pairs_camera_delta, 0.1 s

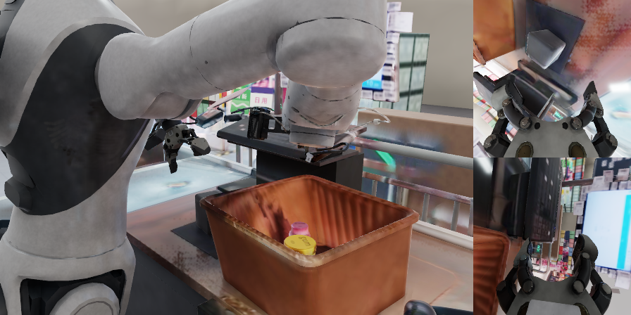R 153 -77 932, 7 -3 100, 10 -99 -4, 82. L -130 23 1119, 41 91 -7, -72 37 59, 120. Camera 483, -1 -96 -27

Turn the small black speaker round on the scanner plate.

R: position x=+9 y=-8 z=-10 rotation rx=+0.2 ry=+0.5 rz=-0.7 grip=+1 | L: position x=+6 y=+22 z=-14 rotation rx=+4.2 ry=+4.0 rz=+2.5 grip=+1
